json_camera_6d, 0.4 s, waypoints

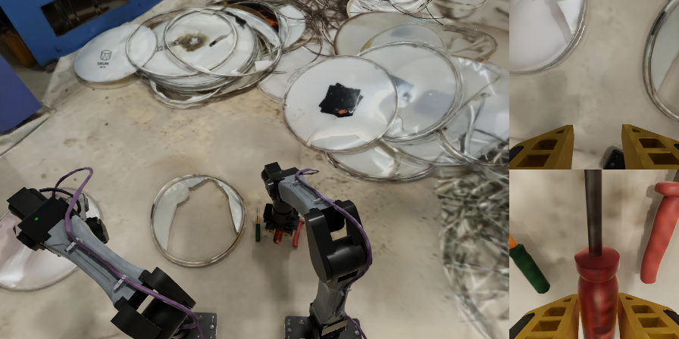R 75 187 949, -1 66 75, 97 19 -15, 25. L -395 169 752, -16 30 94, 91 -33 26, 32. Camera 945, 1 -56 -83
{"right": {"position": [0.075, 0.187, 0.949], "rotation": [0.244, -0.730, 0.638, 0.970, 0.192, -0.151], "gripper": 0.025}, "left": {"position": [-0.395, 0.169, 0.752], "rotation": [-0.387, -0.895, 0.220, 0.907, -0.328, 0.262], "gripper": 0.032}}

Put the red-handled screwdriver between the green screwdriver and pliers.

{"right": {"position": [0.075, 0.212, 0.956], "rotation": [0.040, -0.795, 0.606, 0.999, 0.038, -0.016], "gripper": 0.000}, "left": {"position": [-0.395, 0.169, 0.752], "rotation": [-0.387, -0.896, 0.219, 0.907, -0.328, 0.263], "gripper": 0.032}}
